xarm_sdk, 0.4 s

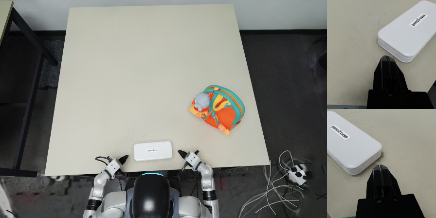R 238 -115 47, 56 75 -36, 82 -57 10, 0. L 195 159 44, 74 -56 -37, -63 -77 -8, 0. Camera 78 -31 1093, 35 1 -94, 7 -100 1
right.set_servo_cartesian([238.2, -114.7, 46.8, 165.1, -68.2, 69.3])
right.set_gripper_position(0)
left.set_servo_cartesian([194.5, 159.0, 43.5, -167.5, -67.5, -50.9])
left.set_gripper_position(0)

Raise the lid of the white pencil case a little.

right.set_servo_cartesian([235.0, -104.9, 26.5, 165.2, -68.1, 69.2])
left.set_servo_cartesian([197.6, 151.2, 27.2, -165.1, -67.3, -52.9])
